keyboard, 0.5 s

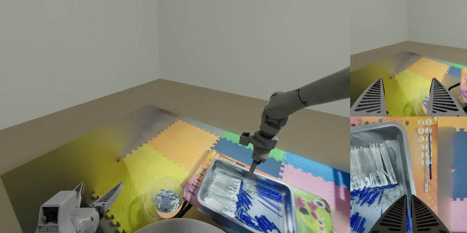R 399 599 491, 4 100 4, 63 -6 77, 10. L -247 445 300, -3 35 93, 100 1 3, 119. Base. Camera 677, 0 50 87, 100 -1 0

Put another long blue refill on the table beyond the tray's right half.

R> d15 f8 s72 k1 e3 j1
